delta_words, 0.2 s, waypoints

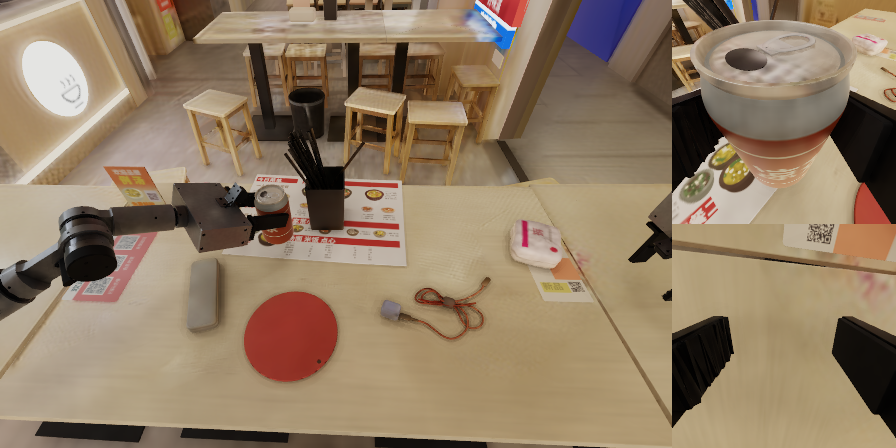R 571 494 334, 0 100 0, -8 0 100, 72. L -138 436 460, 73 43 53, 59 0 -81, 66. Base. Camera 579, -2 72 69, 100 2 0

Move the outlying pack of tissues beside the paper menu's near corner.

R right 0 cw 1 L right 1 tipaway 0 close 10 B509504500
